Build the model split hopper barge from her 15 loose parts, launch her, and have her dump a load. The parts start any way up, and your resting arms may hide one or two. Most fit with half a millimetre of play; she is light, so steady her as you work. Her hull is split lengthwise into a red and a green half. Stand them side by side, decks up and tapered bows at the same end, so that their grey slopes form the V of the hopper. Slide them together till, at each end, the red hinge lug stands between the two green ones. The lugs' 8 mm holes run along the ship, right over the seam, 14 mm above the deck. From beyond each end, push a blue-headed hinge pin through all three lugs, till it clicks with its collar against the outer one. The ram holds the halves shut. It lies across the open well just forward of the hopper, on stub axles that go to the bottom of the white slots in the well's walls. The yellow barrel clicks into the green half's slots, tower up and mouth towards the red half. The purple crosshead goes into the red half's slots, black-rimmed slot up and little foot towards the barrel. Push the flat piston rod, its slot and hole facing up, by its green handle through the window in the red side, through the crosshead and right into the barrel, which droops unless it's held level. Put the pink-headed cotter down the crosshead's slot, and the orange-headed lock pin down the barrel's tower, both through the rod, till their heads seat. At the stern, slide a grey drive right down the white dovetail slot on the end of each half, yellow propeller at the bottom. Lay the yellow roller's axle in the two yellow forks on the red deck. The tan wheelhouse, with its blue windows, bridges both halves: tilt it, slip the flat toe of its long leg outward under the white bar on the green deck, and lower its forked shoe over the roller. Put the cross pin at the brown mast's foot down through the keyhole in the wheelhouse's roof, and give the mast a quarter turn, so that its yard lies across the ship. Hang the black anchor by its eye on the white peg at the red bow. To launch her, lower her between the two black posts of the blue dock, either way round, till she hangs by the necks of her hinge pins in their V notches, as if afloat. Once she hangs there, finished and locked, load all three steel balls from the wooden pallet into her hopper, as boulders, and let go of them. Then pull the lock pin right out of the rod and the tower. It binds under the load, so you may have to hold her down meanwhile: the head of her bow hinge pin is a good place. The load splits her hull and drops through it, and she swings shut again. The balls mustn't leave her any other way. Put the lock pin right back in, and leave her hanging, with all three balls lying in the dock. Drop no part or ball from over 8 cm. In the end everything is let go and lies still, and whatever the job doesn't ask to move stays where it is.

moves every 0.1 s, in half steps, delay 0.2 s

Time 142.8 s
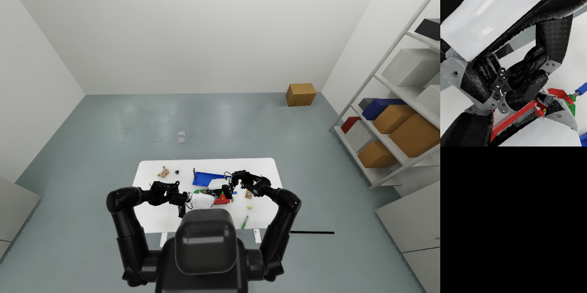C550 R488734347463575445413494550033e578674320 L486737344521587544587504450016e411649311

R500502500500500498489
R500502500500500498489
R500502500500500500489
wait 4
L500500500500500500524
L500500500500500500524
L500500500500500500516
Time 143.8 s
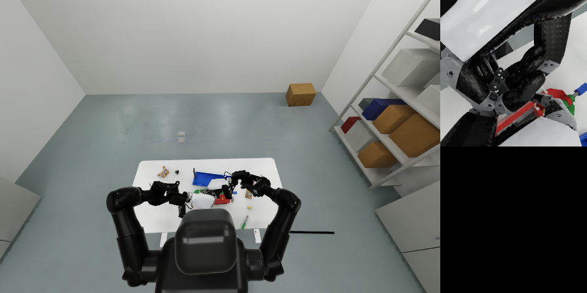C550 R488734347463576446413494550016e577674320 L487736344521587544586504450016e411649311

L502500498500500500505
L502500498
L500500498
hold
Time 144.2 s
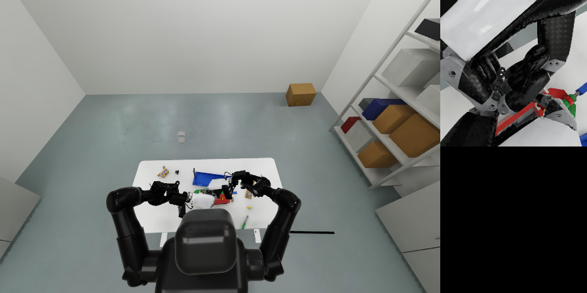C550 R488734347464576446413494550016e577674320 L486736344521587544587505450030e411649311

L498488494
L497478488
L483456483
L469440478500498500500
R492502508508496496490 L431452508496480494500e417500451
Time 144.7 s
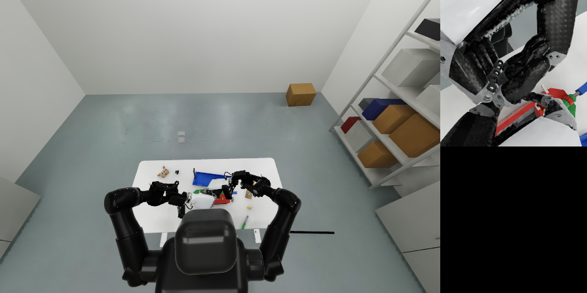C550 R488734347464576446413494550016e577674321 L486734342521588544586505450030e408647309

R483506513516494495490 L400472536493466490500e397528452
R471508520534486494490e479504511 L382496555487452485500
R466510526547478491490e473502514 L384508561485446483500
R460514524553470491490 L382514565483440483500
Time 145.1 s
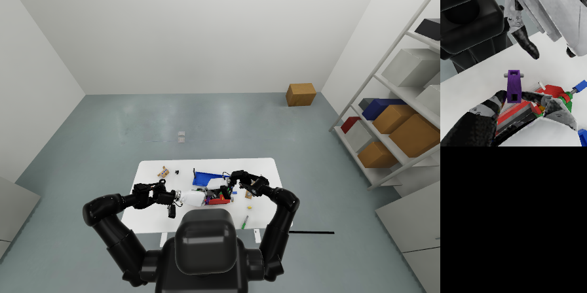C550 R486735349467581452412492546016e575673322 L471726345518589543593499464030e395647300

R458514526561464490490 L382514563481436483500e440540458
R458512528563458490490 L382514561481434481500e448540461
R458512526561454490490 L380514559481430479500
R460512524551456491490 L380516559481430481500
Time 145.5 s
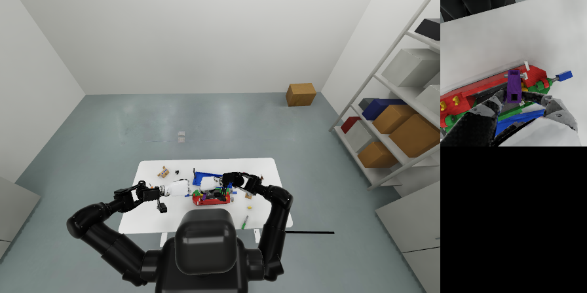C550 R480738355479595479404485525016e570673324 L452728356512591539599487500030e384653293

R461512522541458492490 L382516559481432481500
R469510520528470494490 L382516559481434483500
R473508514518480495490 L382516559481436483500
R486504507508490496490 L384516559485442485500
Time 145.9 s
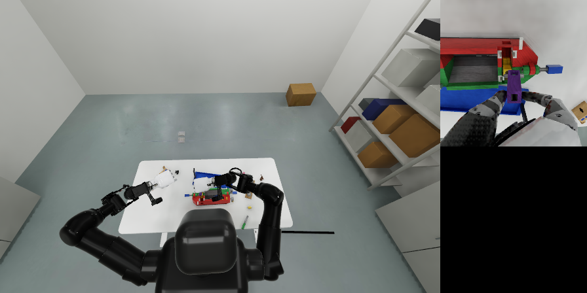C550 R473741361487598513402489486016e559672327 L426730370508595530581476554030e378657288

R494502502 L386518559485448487500
L403516552489460489500
L415516545490470493500
Re494486498 L440514528492482496500
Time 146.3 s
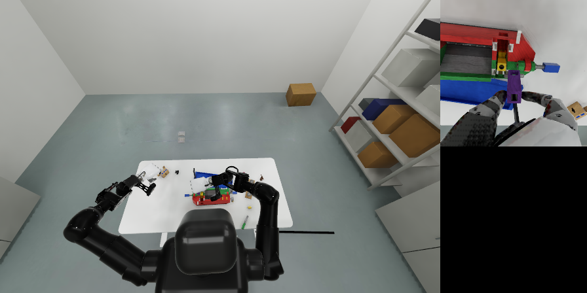C550 R470742362488598517403491479016e555672328 L403732383509597523549476584030e378660290

Re492484498 L461510520496490498500
R496494500 L483508509
R500500500 L494506502
L502504498
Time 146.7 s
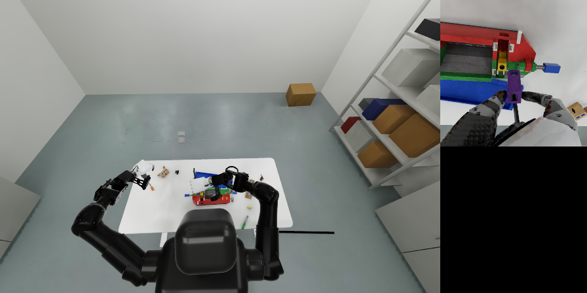C550 R470742362488598517403492479016e554671327 L392733389509597520538478590030e380662295

hold
hold
hold
hold
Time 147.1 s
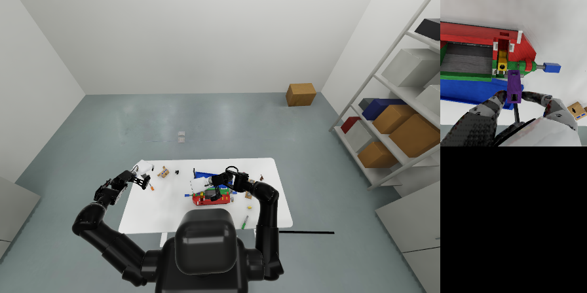C550 R470742363488598517403492479016e554671327 L392734389509598520538478590030e380662295

hold
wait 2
R506508492500504498490
R513516485500510494490
R519534481501516488490
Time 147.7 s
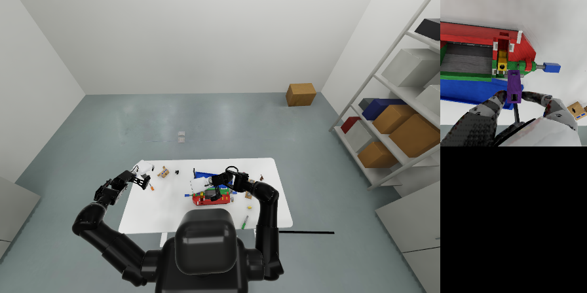C550 R470743362488598517403492479016e554670327 L392734389509598520538478590030e380663295

R521548481503520486490
R513544485502512492490
R504532492
R502520500
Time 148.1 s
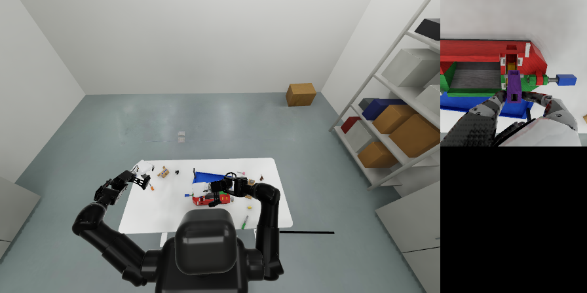C550 R473750359497598519400499490016e555669327 L392734389509598520538478590030e380663295

R502510498
R502510502
R502518502
R502522500
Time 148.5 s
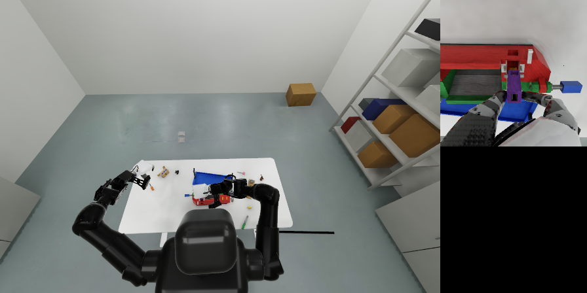C550 R473753358497598520400499491016e555671327 L392734389509598520538478590030e380663295

R500524500
R500524500
R500524500
R502524500
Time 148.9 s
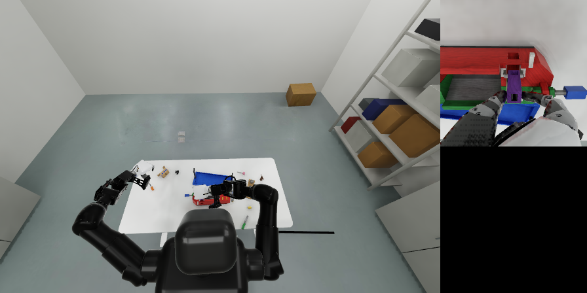C550 R474757358497598520400499491016e554673328 L392734389509598520538478590030e380663295

R502528498
R500524500
R500522500e504526504
R502514500e506520502
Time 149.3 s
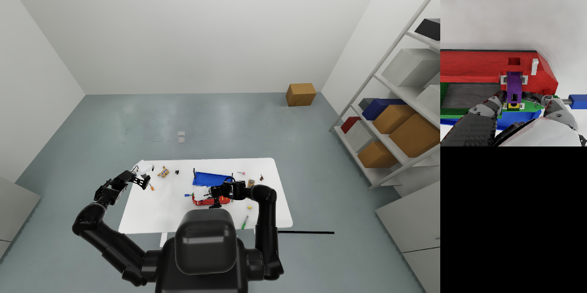C550 R473761358497598520400499491016e554676329 L392734389509598520538478590030e380663295

R504508498
R504502500
hold
hold
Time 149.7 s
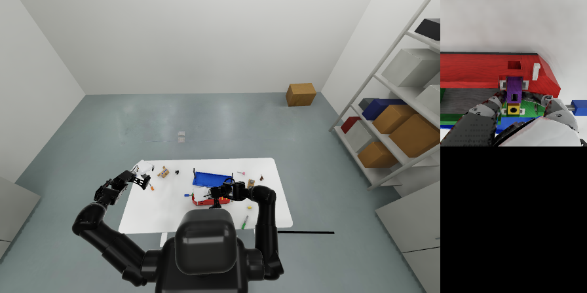C550 R473763358497598520400499491016e554678329 L392734389509598520538478590030e380663295

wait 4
R500502500500500500527 L496508494502502506495
R500502500500500500527 L495516488505506512495
R500488500500500500517 L491526481511512525500
R498476498500500500505 L489530477514518533500
R514458503500502500500 L492536473517524543500
R532446506500504500500 L490538473521528551500
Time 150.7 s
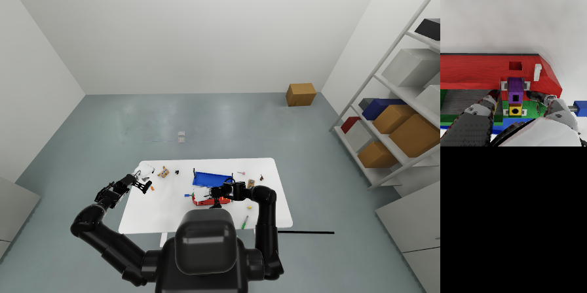C550 R474762358498598519400500491032e555677329 L391739386497597525547480586030e379662294

R571448520500514498500 L494542470523530553500
R600458530500524496500 L494542472523528551500
R620468537502532496500 L496552472517524543500
R620470535502536498500e589482457 L493556476512520537500
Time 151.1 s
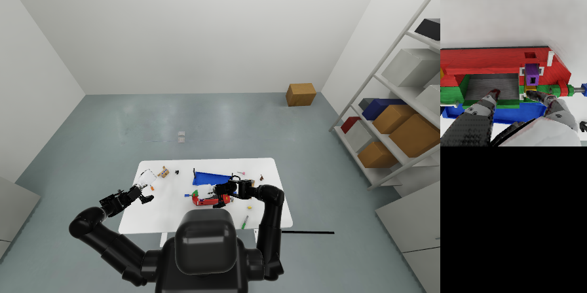C550 R483754359500598518400501497032e563671326 L388747381469585543569489571030e379663294

R622472535500540500500e587490451 L493550486505510518500
R624476536500542502500 L494542496
R626478534500546504500 L496522502
R624476532500548506500 L498508500
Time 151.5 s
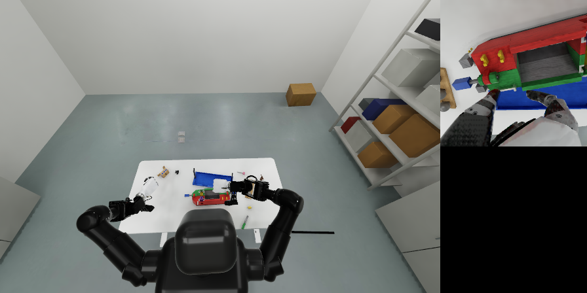C550 R507749366507598518402503522032e579667317 L387756377458573553578499563030e380667298

R624474532501550510500
R624474532503550512500
R624476532503550514500
R624478530503550516500
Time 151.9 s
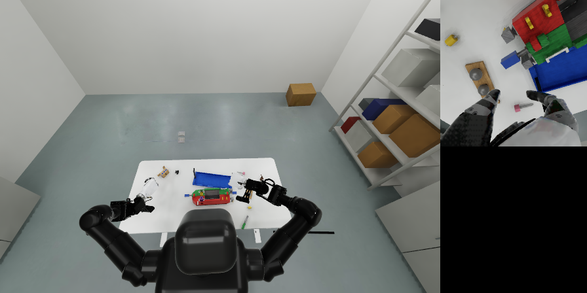C550 R531744372507599515415498553032e592666306 L387758377458574553578499563030e380669299

R626478532503548516500
R628480532503544518500
R626480530505540518500e527516454
R627482528505538516500
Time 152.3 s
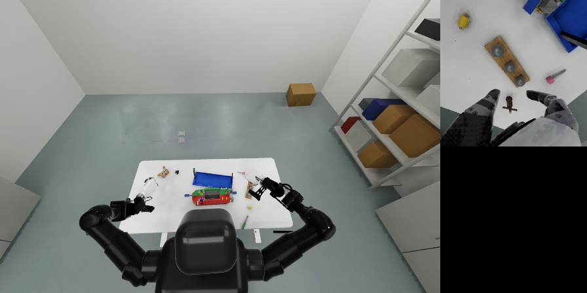C550 R552740377502599515435490575032e599667296 L387758377458574553578499563030e380669299

R611488523503530514500
R595488522501522510500
R565490516502514506500
R545492511502508504500
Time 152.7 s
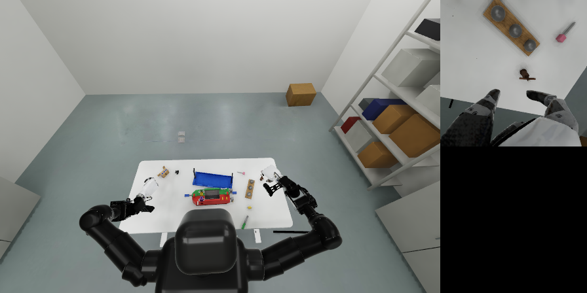C550 R578736384494598518458481589032e604669288 L387758377458574553578499563030e380669299

R520496505
R508498502 Le494504494
Le494504494
L498504496
